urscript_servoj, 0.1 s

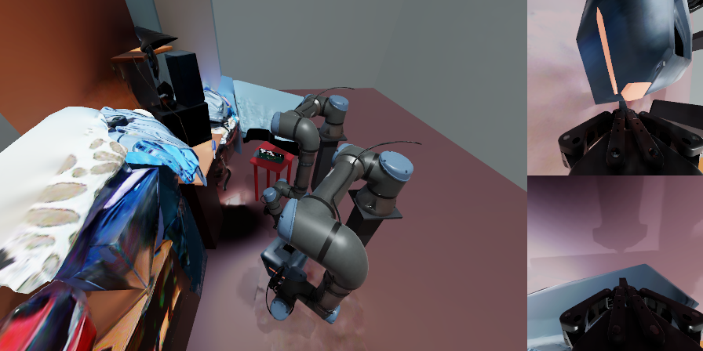R joints -34 -175 -91 -6 110 101, 340 130 97, -31 17 -94, -71 -70 11, 0. L joints -40 -176 -95 -42 85 97, 319 437 76, -37 -57 -73, -58 -47 66, 0. Camera 501 827 1183, -3 -75 -66, -100 5 0
servoj([-0.6003, -3.0481, -1.5826, -0.1132, 1.9239, 1.7620]) # right
rq_move(254) # right
servoj([-0.7013, -3.0769, -1.6582, -0.7244, 1.4809, 1.6919]) # left
rq_move(255) # left

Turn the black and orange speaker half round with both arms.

servoj([-0.5827, -3.0355, -1.6197, -0.0653, 1.9220, 1.8472]) # right
rq_move(255) # right
servoj([-0.7438, -3.0700, -1.6314, -0.7543, 1.4940, 1.6988]) # left
